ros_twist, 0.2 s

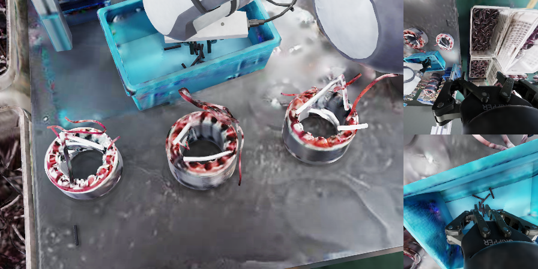R 596 -120 22, 0 0 -100, 18 98 0, 28. L 348 353 394, 47 0 -88, 2 100 1, 88. Camera -1 4 856, 44 -8 -89, -25 -97 -3

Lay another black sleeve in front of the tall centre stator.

right_twist: {linear: {x: 0.000, y: 0.000, z: 0.000}, angular: {x: 0.00, y: 0.00, z: 0.00}}
right_gripper: {position: 0.000}
left_twist: {linear: {x: 0.000, y: 0.000, z: 0.000}, angular: {x: 0.00, y: 0.00, z: 0.00}}
left_gripper: {position: 0.088}
